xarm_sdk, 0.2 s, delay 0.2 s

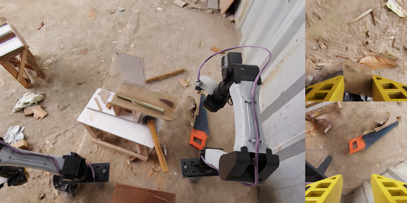R 199 -277 510, 24 7 -97, 74 -66 13, 35. L 31 623 133, 0 -1 -100, 89 46 0, 31. Camera -174 -24 1132, 53 -3 -85, -5 -100 0
right.set_servo_cartesian([199.2, -277.4, 510.0, 172.4, -12.2, 49.8])
right.set_gripper_position(318)
left.set_servo_cartesian([30.6, 623.1, 133.3, -179.8, 0.3, 117.7])
left.set_gripper_position(281)

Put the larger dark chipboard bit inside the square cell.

right.set_gripper_position(314)
left.set_servo_cartesian([97.6, 596.5, 229.1, -181.1, -6.2, 92.4])
left.set_gripper_position(183)
